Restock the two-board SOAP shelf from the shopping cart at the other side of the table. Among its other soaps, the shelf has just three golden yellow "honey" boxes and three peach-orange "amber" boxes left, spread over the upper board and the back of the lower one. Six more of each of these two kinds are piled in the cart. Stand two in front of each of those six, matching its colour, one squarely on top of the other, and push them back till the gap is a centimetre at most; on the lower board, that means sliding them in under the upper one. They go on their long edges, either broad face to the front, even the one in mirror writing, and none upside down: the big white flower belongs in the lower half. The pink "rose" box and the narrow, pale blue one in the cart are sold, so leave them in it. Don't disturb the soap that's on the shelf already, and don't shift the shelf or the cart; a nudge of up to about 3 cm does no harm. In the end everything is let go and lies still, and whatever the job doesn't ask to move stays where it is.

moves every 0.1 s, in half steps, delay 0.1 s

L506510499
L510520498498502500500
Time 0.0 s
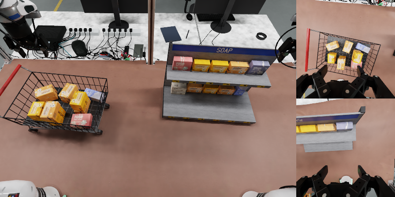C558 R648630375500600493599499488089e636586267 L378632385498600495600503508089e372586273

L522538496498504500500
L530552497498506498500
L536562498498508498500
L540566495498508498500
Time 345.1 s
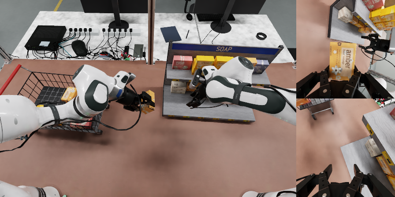C558 R555694370461591511543507590068e625586264 L502675347571571500570429505063e385585264

R427426491469540520500 L528496507
R427426491469540520500 L526496508
R430428492467540518500 L526496508
R429430490467540518500 L524496508
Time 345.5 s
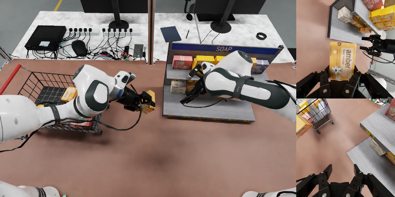C558 R546687367453588506559526577068e624586264 L503675347571570500570429505063e385585264

R428430493467538518500 L520498509
R428430493467538518500 L518498507
R428432493467538518500 L518498507
R428432495467540518500 L517498505
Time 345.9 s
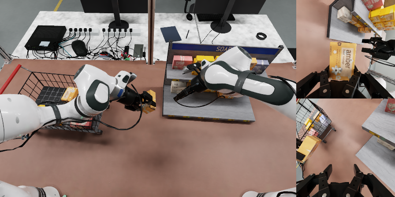C558 R537680365446584501569543558068e624586263 L503675348571570500570429505063e385585265

R428434495465540521500 L517496505
R428434493465538521500 L517496505
R430434492467536518500 L517496505
R447446497476526513500 L517496505
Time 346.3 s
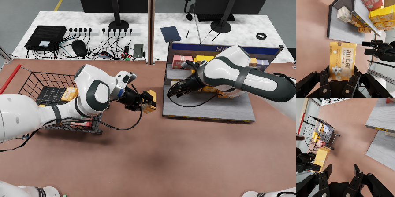C558 R528673363437578500573559535068e624586263 L503675348571570500570429505063e385585265

R451448499477524510500 L515498505
R453452498480522512500 L513498506
R455452500480522512500 L509500506
R464458501485516509500 L507500505
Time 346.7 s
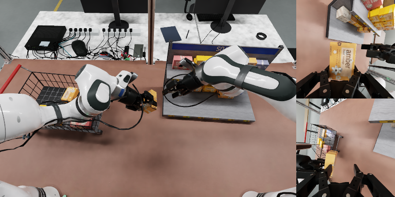C558 R522669361433574499572566519068e623586263 L505675348572570500570428505063e386586266

R466460504489514506500 L505500503
R468460504491514506500 L505500503
R468460504491514506500 L502498502
R468460504491514506500 L502498502
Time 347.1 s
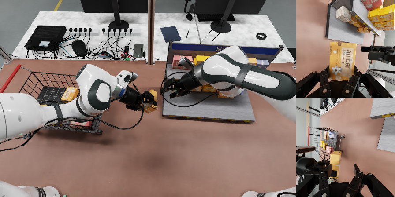C558 R519667360430572499571570510068e623586263 L505675348572570500569428505063e386586266

R472464505493510505500
R474464505493510505500
R474462505493512505500
R477466506494510503500
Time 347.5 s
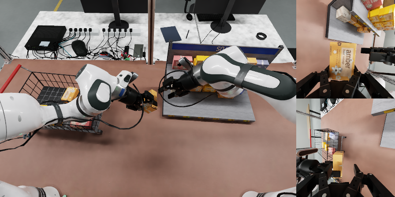C558 R517665360429570499570571504068e623586262 L505675348572570500569428505063e386586266

R479468506498506502500
R483470507
R485470507
R485470507
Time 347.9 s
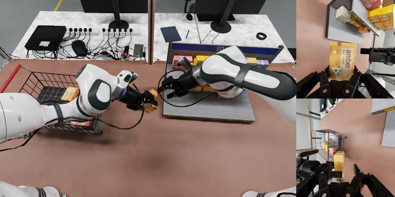C558 R516665360428570499570572502068e623586262 L506675348572569500569428505063e386586266

R485470507
R485470507
R485470507
R487474506
R493484505
R501494504
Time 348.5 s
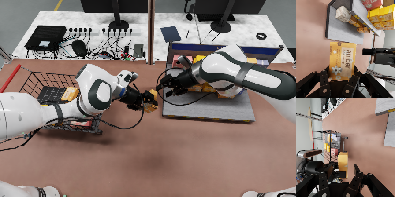C558 R514661360427569500569573501068e623586262 L506675348572569500569428505063e386586267

R505502503
R507502503
R507502503
R507502503
R507502503
R507502503
R505502503
R504502501
R502502500
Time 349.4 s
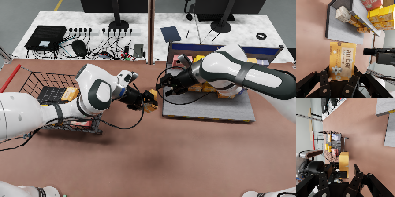C558 R514661361427568500568573501068e623586262 L505675348572569500569428505063e386586267

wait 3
R502502500
R504502499
R504502499
R504502499
hold
R494510499497502496500
R486518499
R471530499495504495500
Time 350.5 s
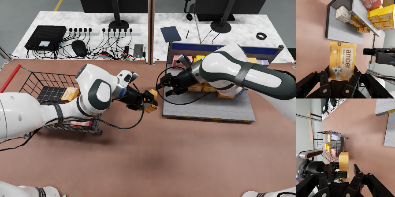C558 R514661360427569500569573500068e622586262 L505675348572569500569428505063e386586267

R462542501495504495500
R454552504495502495500
R450554507
R453550511
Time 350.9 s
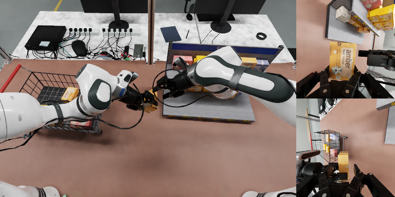C558 R510665359429570500570571497068e621587264 L505675348572569500569428505063e386586267

R455544512
R462536513
R468528512
R474522511500500500460
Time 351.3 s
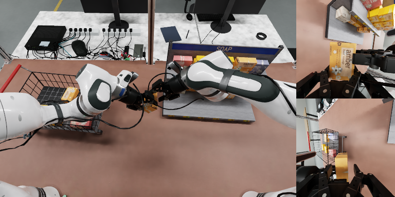C558 R505670359429571499571571496068e619588268 L505675348572569500569428505063e386586267

R477518510500500500460
R483512509500500500460
R487508508500500500460
R489510506500500500466
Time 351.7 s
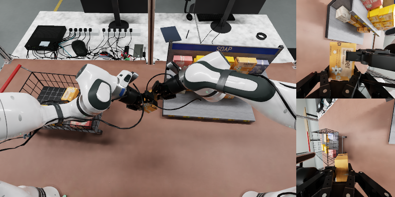C558 R504671359429571500571571496034e618588269 L505675348572569500569428505063e386586267

R489510506500500500466
R489510506500500500466
R489510506
R489510506 L498498500500500500526
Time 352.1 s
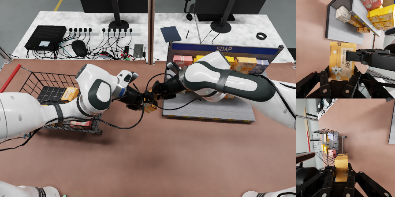C558 R504671360429571500571571496034e618588269 L505675348572569500569428505063e386586267

R489510506 L496496501500500500526
R489510506 L498496498500500500526
R491506506 L498496498500500500517
R497498507 L497500496
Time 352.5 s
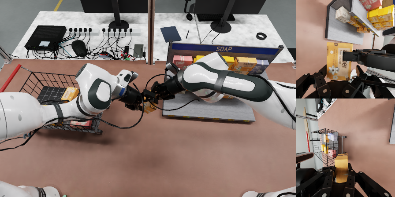C558 R503673360430571500571570496034e617589270 L505675349572569500569428504087e386586267

R501492506 L495500497
R513498504 L485488495
R523508504502498500490 L473476495
R540522505508492497490 L456464494
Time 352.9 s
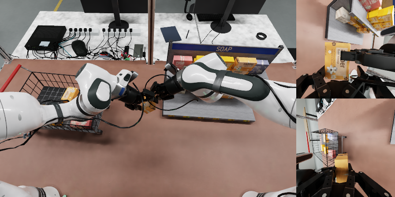C558 R502673360429571500571570496034e617589271 L505674349572569500569428504089e386586266

R556536506511484492490 L442452492
R570546506518474487490 L424458495501502504500
R578548504521466482490 L412468496501502508500
R580544506523462480490 L402492497502502514500
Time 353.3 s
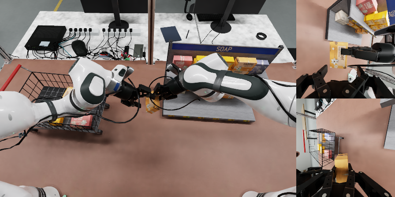C558 R508679363433574500574567505034e617590272 L500668351573568500568427504089e384585263

R580538506523460480490 L398512498503502518500
R580536504523458480490 L396522500506502521500
R578536504523458480490 L397526502506504521500
R578536504523458480490 L397524502506504521500
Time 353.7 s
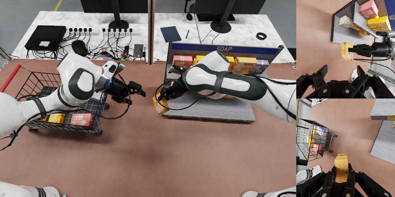C558 R518686365442581498578556527034e618590274 L489667354570572501572430503089e381584258

R578538504523458480490 L397524502504504522500
R580538504522456478490 L397522502504504522500
R582538503520456478490 L396522500504504522500
R584538501518456478490 L396520500506504521500
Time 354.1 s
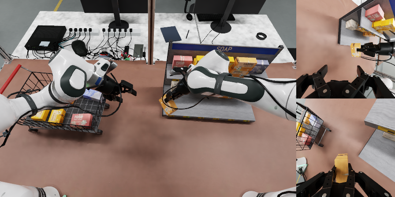C558 R527692368452588498576542549034e618591276 L478669357564576502576436500089e380584256

R584538501516456479490 L396520500506502521500
R584538501515454479490 L396520498506502521500
R584538501515454479490 L398520498504502522500
R584538501513454479490 L398520498504504522500
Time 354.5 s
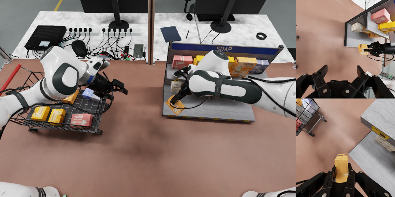C558 R537699370463593498568528568034e619591278 L467671361559581505581441497089e379584254

R584538501510454478490 L396520498504504522500
R584538501508452478490 L396520500504504522500
R584538501506452479490 L396520500504504522500
R584538503504452479490 L398520498504504522500
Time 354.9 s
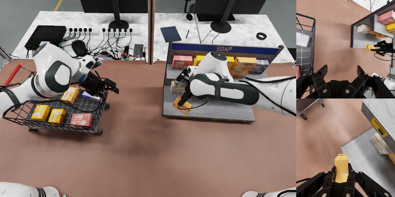C558 R547706373474597498553516583034e619592280 L455673364553585506585448494089e378583253

R584536505504452477490 L400520498504504522500
R582536505504452477490 L400520498504502522500
R580534506504452477490 L400518498504502522500
R578536506504454479490 L398518496504502522500
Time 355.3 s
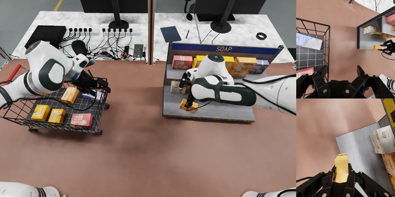C558 R558713375486599498534506594034e619594283 L444675368546588508589454492089e378583253

R578538506504456479490 L398518496502504522500
R568546504503464483490 L398518496502504522500
R557552500501470486490 L400516496502504522500
R542552496501480492490 L394518499504504522500
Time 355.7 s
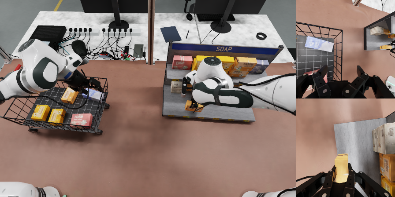C558 R566720377497600500515501599034e618595286 L432677371539591510592461490089e377583253

R531546492499486496490 L390520500504504522500
R525540491500492498490 L384522501504504524500
R523524492500494498490 L408518494502502520500
R523510492 L416520495502502520500
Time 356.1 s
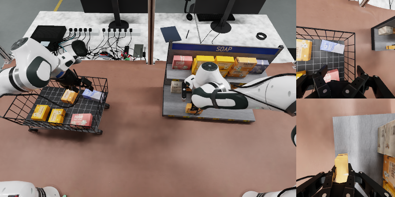C558 R568728378499600500510500600034e617598290 L419680374532594511594469487089e377583253

R523498490 L418522497502502520500
R523492490 L414528499504504520500
R523492490 L409534502504504520500
R523492490 L410542506504504522500
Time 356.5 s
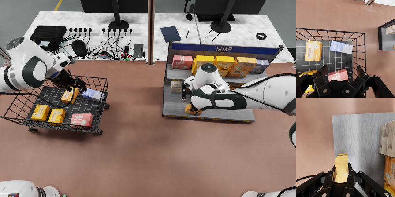C558 R568730378499600500509500600034e617598291 L409682376526596512596476486089e376583253

R523492490 L412546508504502522500
R523492490 L417552511504502522500
R523492490 L419558515504504520500
R521490490 L422562516504504520500
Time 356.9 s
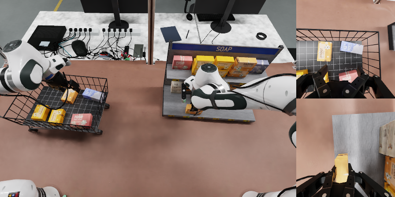C558 R568730378499600500509500600034e617598291 L398686377518597514598484484089e376583254

R519490491 L426562516504504520500
R515488491 L443550510501504516500
R510488490 L448544507501504514500
R508488490 L452540507500504512500
